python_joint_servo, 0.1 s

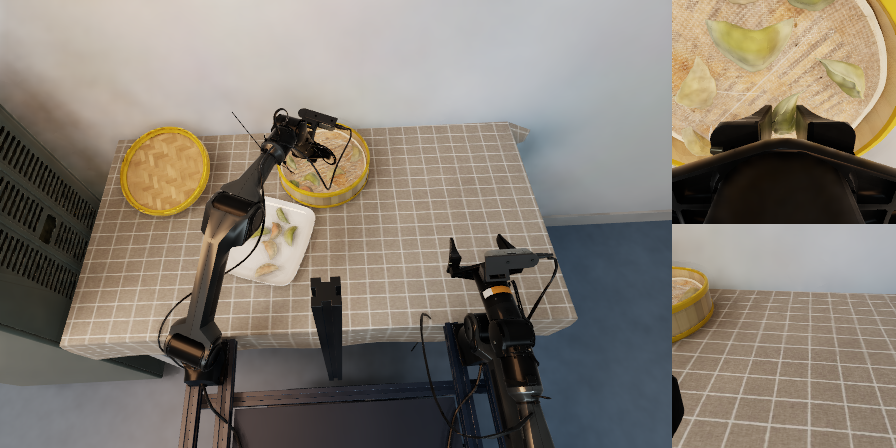R joints -2 1 1 -2 18 0, 178 -304 176, 97 -1 -25, -1 -100 3, 100. L joints -23 140 -127 -2 56 1, 532 52 71, 37 -17 -91, 44 90 1, 21. Camera -167 14 936, 48 -2 -88, -6 -100 -1
right.servo_j([-0.040, 0.009, 0.017, -0.028, 0.316, -0.006])
right.gripper.move(0.100)
left.servo_j([-0.406, 2.441, -2.213, -0.027, 0.971, 0.026])
left.gripper.move(0.021)

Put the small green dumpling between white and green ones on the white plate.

left.servo_j([-0.407, 2.427, -2.207, -0.026, 0.974, 0.023])
left.gripper.move(0.016)
